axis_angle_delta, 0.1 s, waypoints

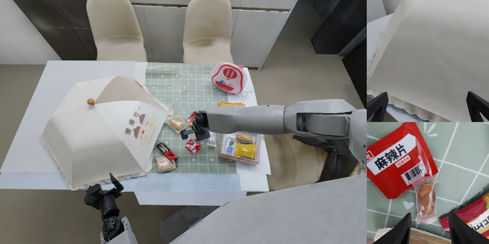R 437 -242 43, 1 0 -100, 97 -24 1, 42. L 449 260 170, 94 2 -34, 2 -100 0, 89. Base. Head -32 64. Camera 181 20 964, 37 -23 -90, -53 -85 0

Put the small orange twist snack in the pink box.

right position: -0.2 0.1 -1.1; rotation: 0.05 0.64 -0.77 0.7; gripper: 4.1
left rotation: 0.47 0.51 -0.72 0.3
base: 0.0 0.0 0.0
head: 0.1 0.1
